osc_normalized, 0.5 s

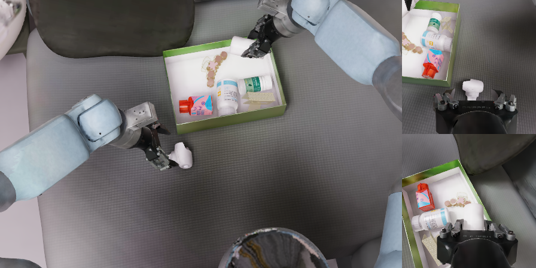R 713 -147 121, 24 38 -89, 90 -43 6, 44. L 491 70 89, 5 -48 -87, -100 -9 -1, 80. Camera -45 97 1477, 37 -7 -92, -17 -99 0

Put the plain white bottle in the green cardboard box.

[0.004, 0.008, -0.252, -0.003, -0.007, 0.011, 0.35, 0.009, -0.092, -0.195, -0.005, 0.006, -0.080, -0.55]
